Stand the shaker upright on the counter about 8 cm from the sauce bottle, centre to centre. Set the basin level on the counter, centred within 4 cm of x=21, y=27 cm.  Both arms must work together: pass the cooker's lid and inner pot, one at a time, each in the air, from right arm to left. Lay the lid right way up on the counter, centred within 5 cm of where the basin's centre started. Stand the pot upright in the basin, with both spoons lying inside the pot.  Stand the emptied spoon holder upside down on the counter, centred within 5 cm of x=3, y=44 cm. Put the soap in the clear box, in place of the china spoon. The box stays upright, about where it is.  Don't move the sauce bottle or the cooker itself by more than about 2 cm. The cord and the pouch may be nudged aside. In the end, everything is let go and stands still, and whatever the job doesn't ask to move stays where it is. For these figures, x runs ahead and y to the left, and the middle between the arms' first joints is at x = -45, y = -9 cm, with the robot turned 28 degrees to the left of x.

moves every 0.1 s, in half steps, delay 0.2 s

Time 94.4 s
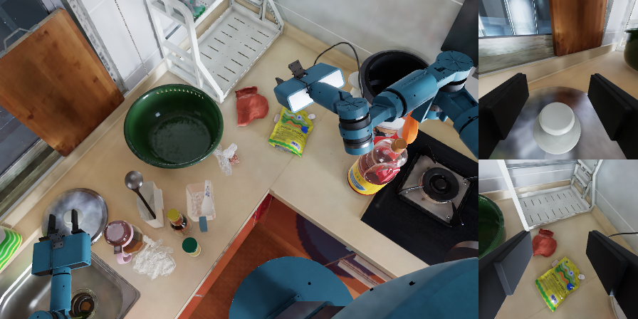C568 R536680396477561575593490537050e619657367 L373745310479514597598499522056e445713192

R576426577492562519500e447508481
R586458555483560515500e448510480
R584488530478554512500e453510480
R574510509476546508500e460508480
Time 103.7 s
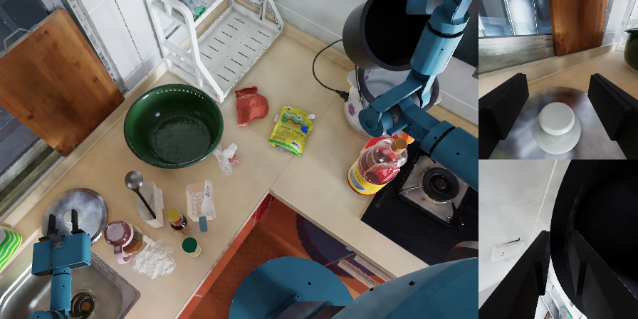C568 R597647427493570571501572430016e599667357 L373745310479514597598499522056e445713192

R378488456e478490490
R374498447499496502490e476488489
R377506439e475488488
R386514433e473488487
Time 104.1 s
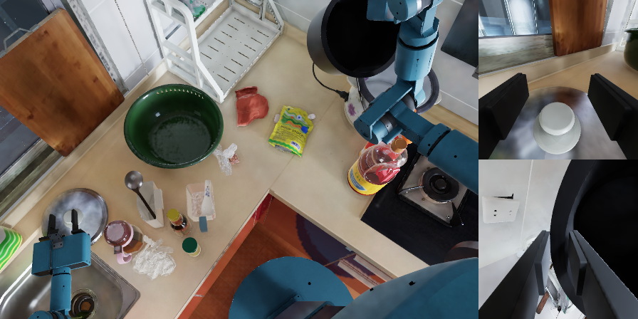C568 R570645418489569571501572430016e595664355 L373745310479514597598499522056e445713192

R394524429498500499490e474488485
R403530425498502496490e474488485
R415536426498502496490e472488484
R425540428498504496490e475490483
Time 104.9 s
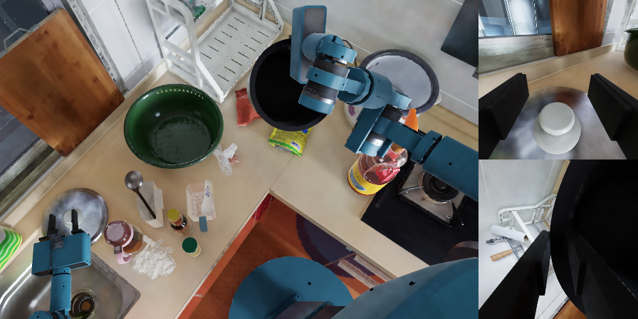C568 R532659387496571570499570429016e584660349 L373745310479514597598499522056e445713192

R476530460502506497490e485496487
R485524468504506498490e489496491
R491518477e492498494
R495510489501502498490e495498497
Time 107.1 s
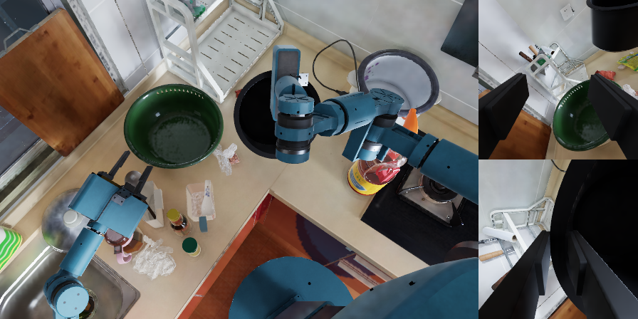C568 R527667377502570572498572430016e580658346 L453678324548501588563569465056e423704186

L528492487502506504500e494496498
L504498498
hold
hold
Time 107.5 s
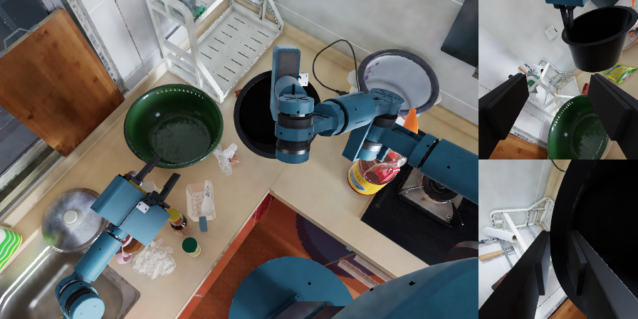C568 R527667377502570572498572430016e580658346 L462675320554502584558572462056e420702186

hold
L512506503499502502500e504502508
L547518510496508507500e517508526
L588532516494516513500e531512547
L620540518491522520500e545514569
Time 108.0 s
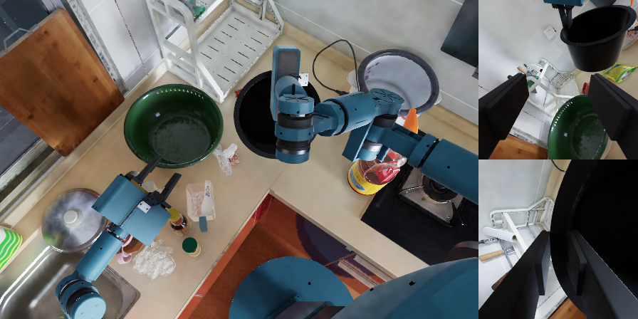C568 R527667377502570572498572430016e580658346 L466677320556505583555573459056e423703189

L641542520491524528500e557512584
L649534523494524530500e566508592
L646526519495522533500e572500597
L637514515497520534500e575494593
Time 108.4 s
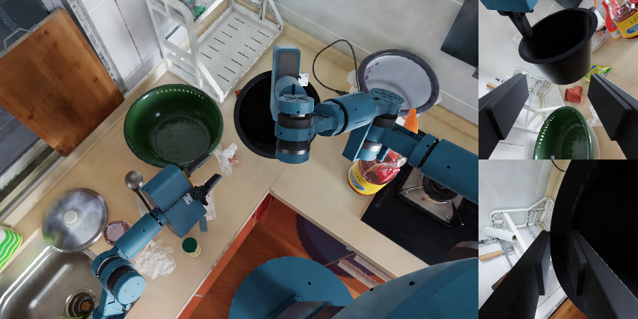C568 R527667377502570572498572430016e580658346 L495687325566523571531579446055e433705205

L613502515499514533500e568486585
L589494514503510528500e561484570
L565490510504506522500e549486552
L536490507503502514500e529490532
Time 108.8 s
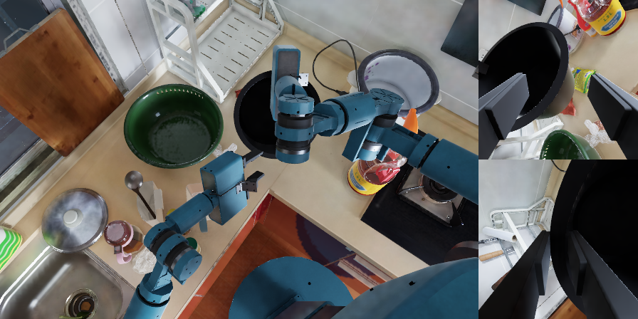C568 R527667377502570572498572430016e580658346 L519689328566541563504582443055e446703221

L516496501e511494512
L504498501
hold
hold
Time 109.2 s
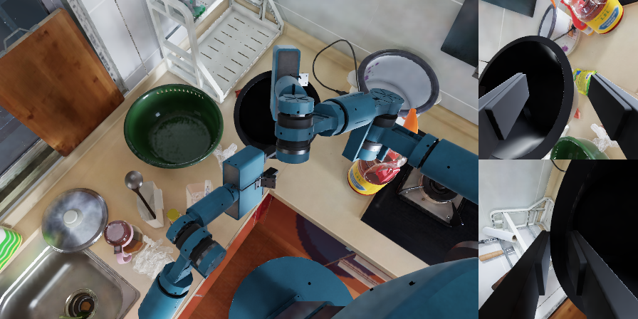C568 R527667377502570572498572430016e580658346 L524688329564544563498583444055e452702227

hold
L507512512e506502502
L523538537501502498500e523504506
L536558553e536506507
L528552541500500500500e530504506
L513522516e512502501
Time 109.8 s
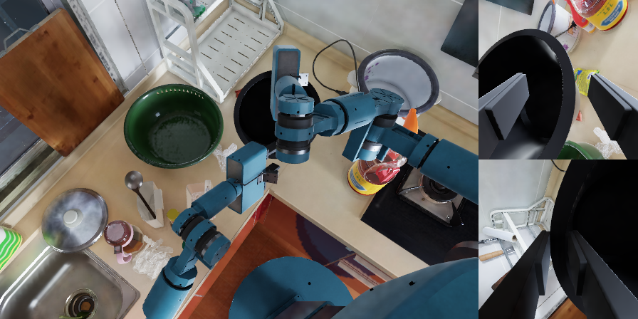C568 R527667377502570572498572430016e580658346 L528695336564544563498583445055e454702228

L503504502
hold
hold
hold
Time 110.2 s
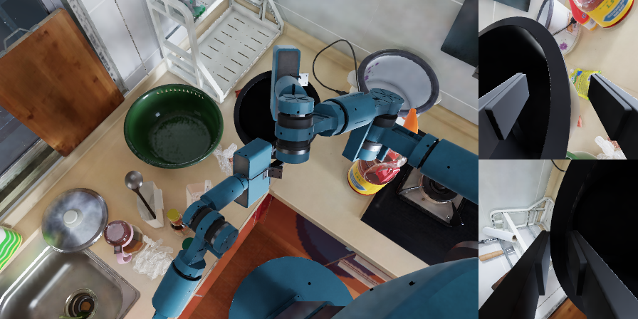C568 R527667377502570572498572430016e580658346 L530698338564544563498583445055e457702229

L500500500500500500460
L500500500500500500460
L500500500500500500460
L500500500500500500473
L500500500500500500485
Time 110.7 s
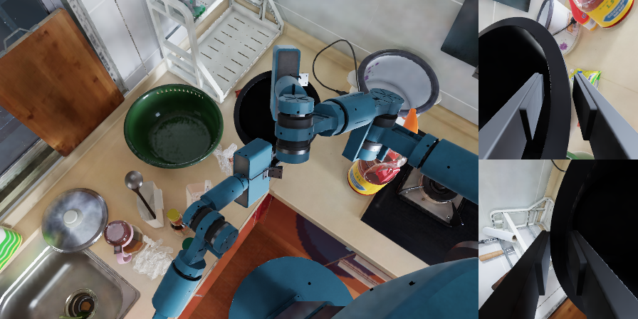C568 R527667377502570572498572430016e580658346 L530698338564544563497584445015e457702229

L500500500500500500486
L500500500500500500486
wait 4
R500500500500500500540
R500500500500500500540
R500500500500500500540
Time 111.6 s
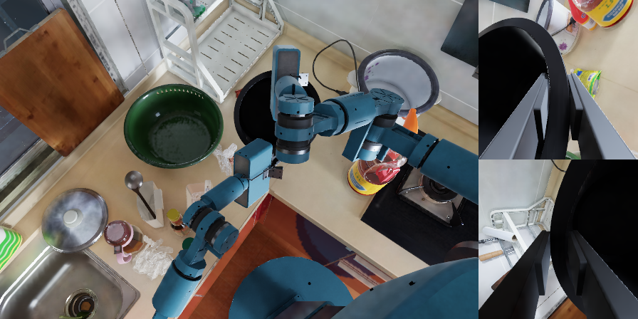C568 R527667377502570572498572430023e580658346 L530699338564544563499583444014e457702229

R500500500500500500533
R500500500500500500517
hold
hold
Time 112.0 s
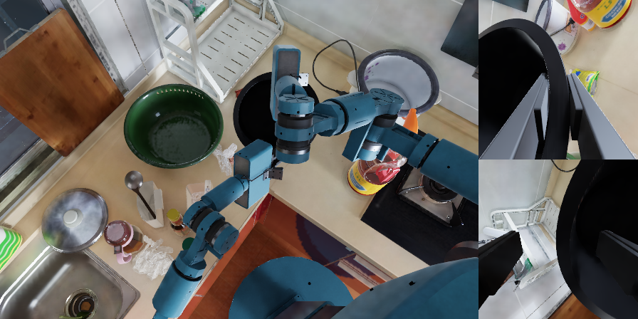C568 R527667377502570572498572430072e580658346 L530699338564544563498583444014e457702228

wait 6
L486508507496496499490e492494504
L446522526481490499490e466472523
L394530547464482500490e432438544
L345516562453472498490e409410557
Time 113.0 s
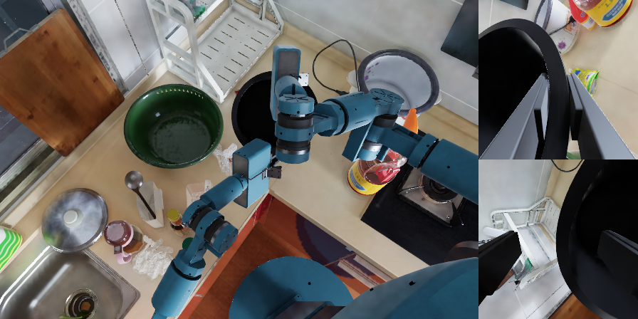C568 R527667377502570572498572430072e580658346 L526701340563548562500579439014e452698231

L314488565452462492490e402388557
L307456561456456487490e406378547
L321432548464458485490e419380537
L361424532473466487490e440400525
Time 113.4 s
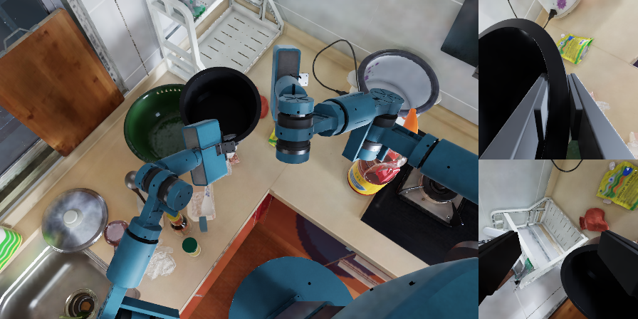C568 R527667377502570572498572430072e580658346 L488701352550566556525550417014e436679240

L416446518485478490490e465436513
L468476508495490497490e486476503
L494496501
hold
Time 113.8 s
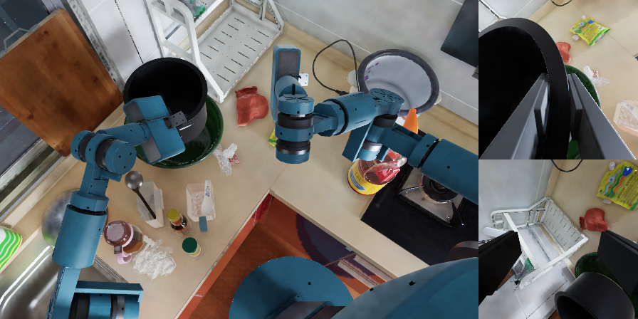C568 R527667377502570572498572430072e580658346 L468690357546570555543537418014e426664245

hold
hold
L499522504501502498490e501506498
L500580517e509518497
L496642524498502496490e520530499
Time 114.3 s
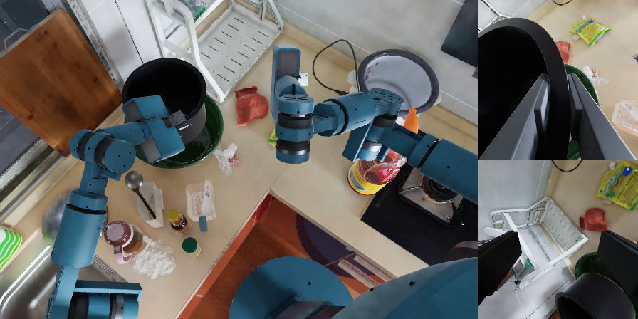C568 R527667377502570572498572430072e580658346 L468691358546569556542538418014e427665245

L486676517497500498490e526536498
L479666505497496501490e522534496
L482612498498496503490e514522497
L493544496e506508499
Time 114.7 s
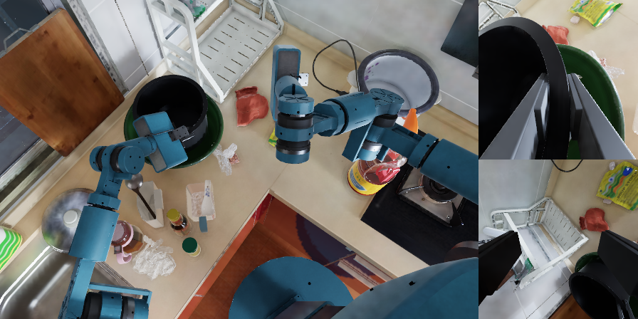C568 R527667377502570572498572430072e580658346 L466725362547569555542538418014e430669244

L501508498
hold
hold
hold
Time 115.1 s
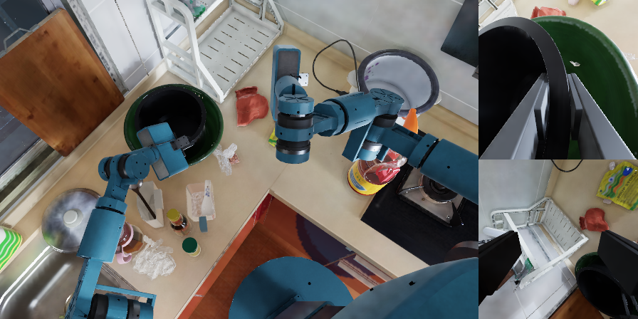C568 R527667377502570572498572430072e580658346 L465730361545570555543537418014e431672244

hold
L500504500
L500508500
L500510500
L500510500
L500506500500500500522
L500500500500500500522
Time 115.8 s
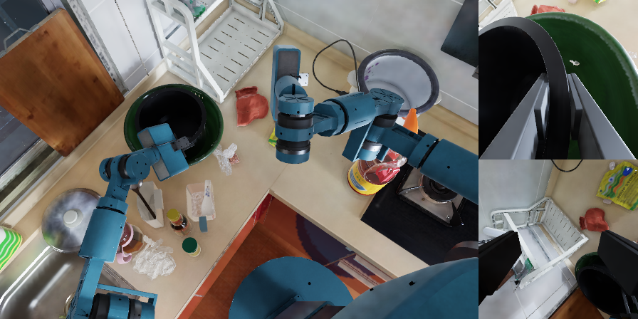C568 R527667377502570572498572430072e580658346 L465732361545570555543537418014e432672244

L500500500498500499516
hold
hold
hold
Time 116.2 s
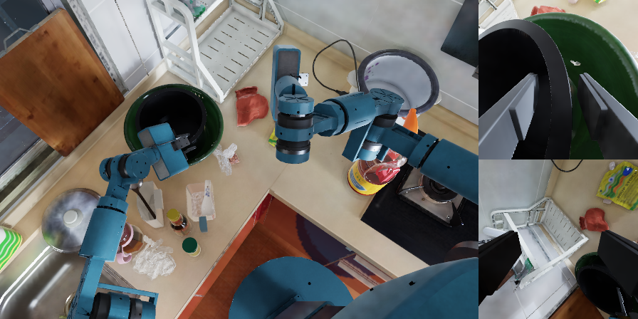C568 R527667377502570572498572430072e580658346 L465732362546570555542538418035e432672244

hold
L499488497
L496478495
L496476495
L494476494
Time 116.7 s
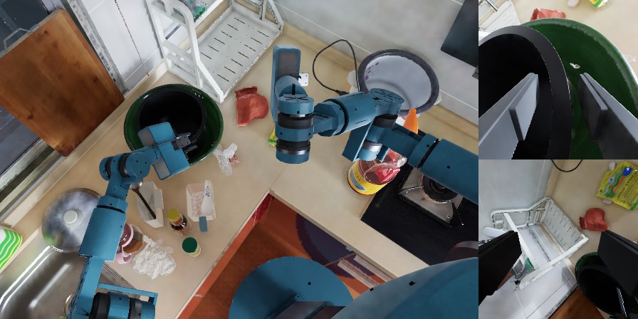C568 R527667377502570572498572430072e580658346 L466729361546569555542537418035e431671244

L496474495
L496474495
L496474495
L494474494
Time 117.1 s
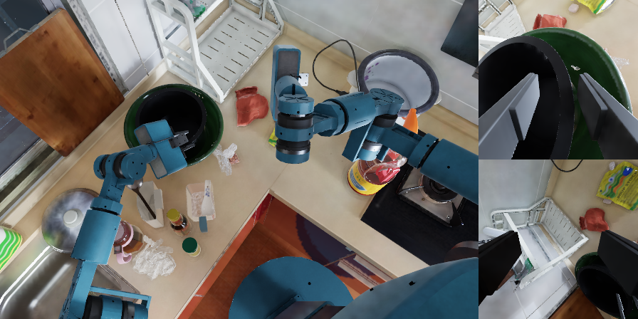C568 R527667377502570572498572430072e580658346 L465724360546569555542537418035e428670243

L496478495
L499480494
L500476493e496506492
L500476493e496506492
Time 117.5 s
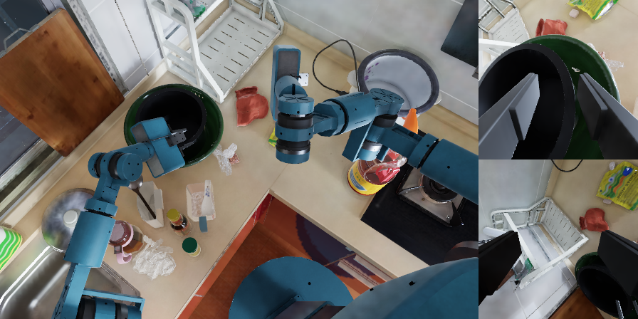C568 R527667377502570572498572430072e580658346 L465719359546569555542537418035e426669242

L501488496
hold
hold
hold
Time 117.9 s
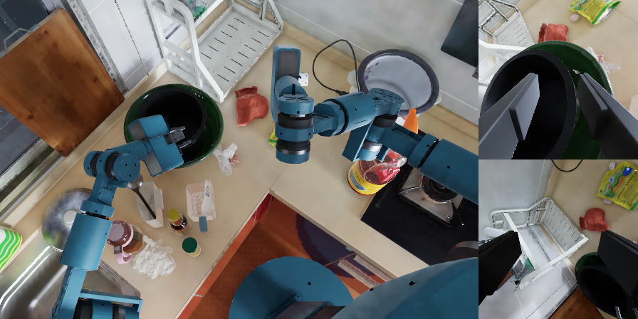C568 R527667377502570572498572430072e580658346 L464715358546569556542538418035e425669241

hold
L501502498e501502498
L506504494497498498500e503504499
L513508492489496498500e507502504
L519514486485494497500e512502508
L525516481483490496500e513506506
L527518477479488495500e516506508
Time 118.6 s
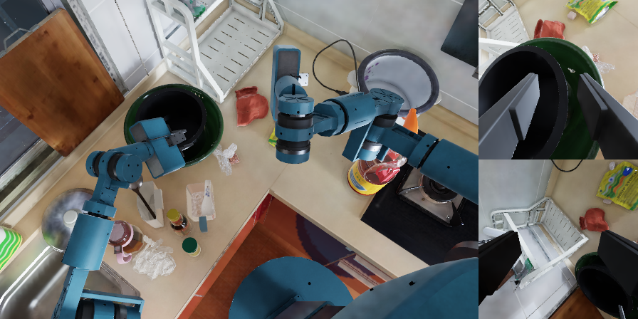C568 R527667377502570572498572430072e580658346 L466717356545572552546531417035e426670242

L527520475475486498500e521504512
L528520473474482499500e523506513
L527522470472480498500e524506511
L526520469472478498500e525506512
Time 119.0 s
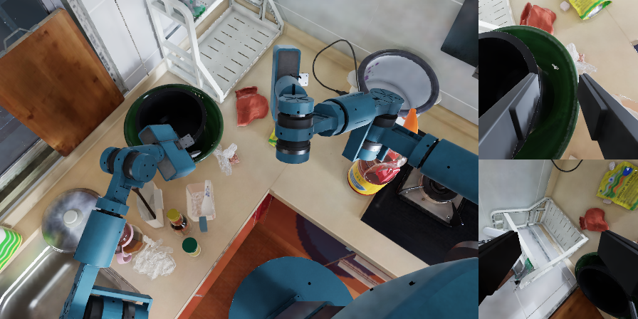C568 R527667377502570572498572430072e580658346 L472721350541581543557514419035e430671244

L523516470473474501500e527508513
L521514468473470504500e528506512
L518512469475470505500e528506512
L513508470477468506500e530506513
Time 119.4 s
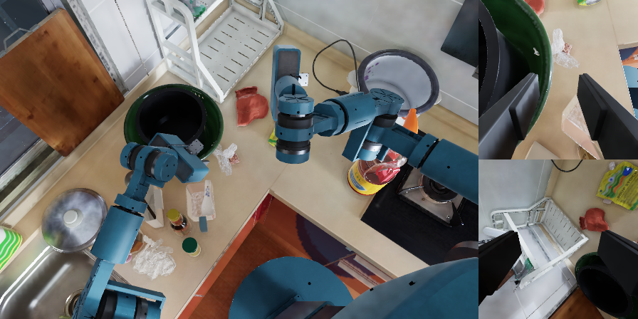C568 R527667377502570572498572430072e580658346 L476726343532589532573498432035e436672246

L512504472478466507500e530504513
L511502473482466509500e528504512
L506498477484466509500e527504511
L503494478487466508500e525504510
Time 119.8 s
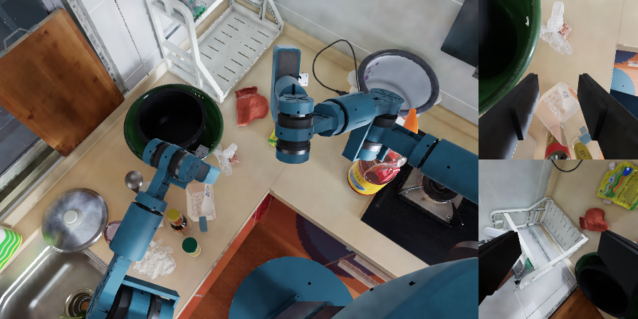C568 R527667377502570572498572430072e580658346 L478727336520595523589493455035e442673249

L503492481490468508500e523504508
L502492482492470509500e523502508
L500492486493472507500e522502507
L501492488496476507500e517502507
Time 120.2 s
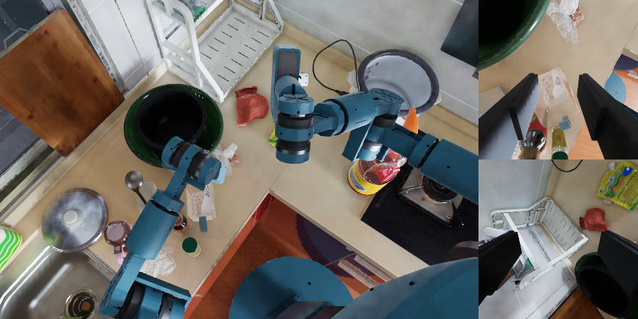C568 R527667377502570572498572430072e580658346 L478726331508598518598496480035e447674251

L501492491497482505500e514500504
L500496493498488503500e509500504
L501498496499492502500e504500501
Le502500501
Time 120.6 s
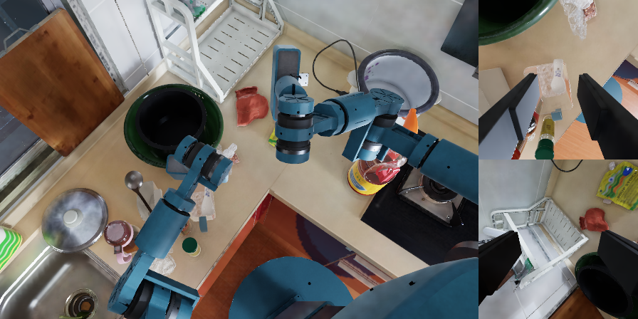C568 R527667377502570572498572430072e580658346 L478724329502599516600499495035e450674252

hold
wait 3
L501510506e505498503
L504540515494502501500e517496507
L504572519490502501500e530494513
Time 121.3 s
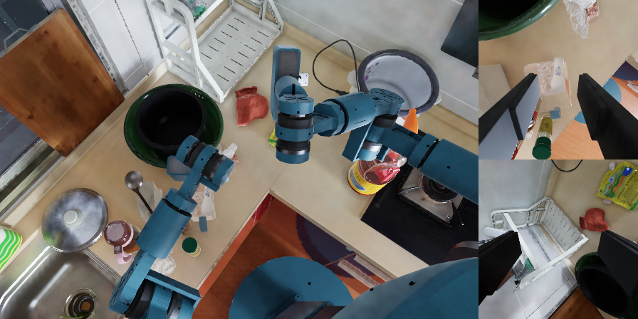C568 R527667377502570572498572430072e580658346 L478725329501599515600499496035e452674253

L503584517490502501500e534494513
L502580508490502501500e533494512
L499554502493500500500e522494510
L498520499e509496504
